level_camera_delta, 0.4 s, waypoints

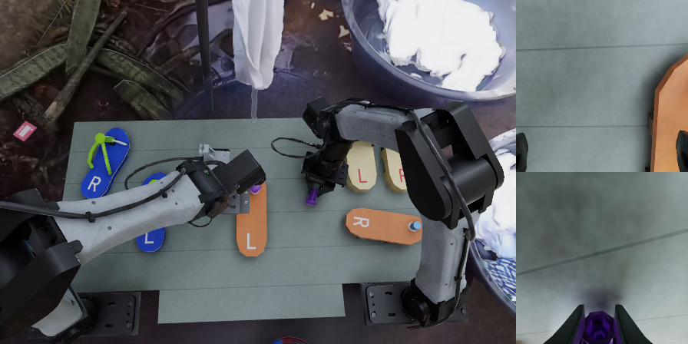R 158 785 211, -14 92 -37, 95 2 -32, 19. L -78 721 177, -6 97 24, 100 6 2, 97. Camera 883, 2 95 31, 100 -2 0

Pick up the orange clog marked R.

R496474523508496502514 L500500500500500500501
